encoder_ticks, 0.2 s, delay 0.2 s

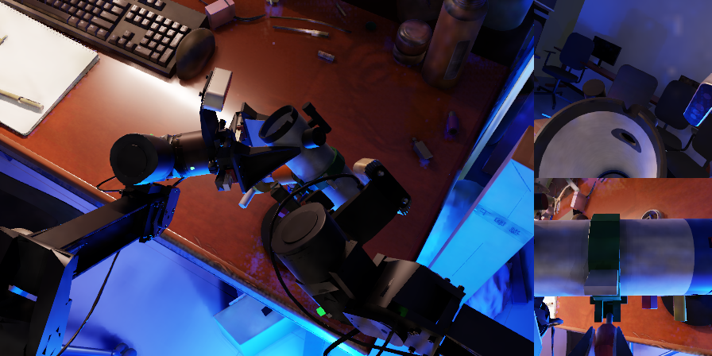R joints 56 85 79 -38 36 84, 311 -30 246, 80 17 -58, -36 -64 -68, 14. L joints -20 115 69 80 64 -55, 391 -7 269, 4 -97 22, -90 6 42, 56. Camera 2 -4 879, 48 4 -88, 2 -100 -3
2688,3011,2953,1613,2454,3007,14,1817,3361,2832,2958,2778,1424,56

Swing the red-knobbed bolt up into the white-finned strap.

2701,3016,2947,1622,2484,3018,29,1818,3361,2833,2962,2786,1423,15
